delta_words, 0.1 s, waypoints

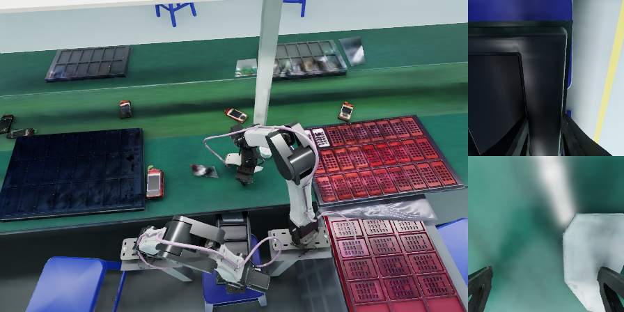R 47 920 478, -1 99 -11, 25 11 96, 90. L -6 1022 97, -4 100 2, 4 2 -100, 26. Camera 938, -1 85 53, 100 1 0

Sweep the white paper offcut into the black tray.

R left 5 near 36 tipnear 3 ccw 2 tipleft 1 L right 6 up 3 away 25 tipnear 1 cw 6 tipright 2 close 26
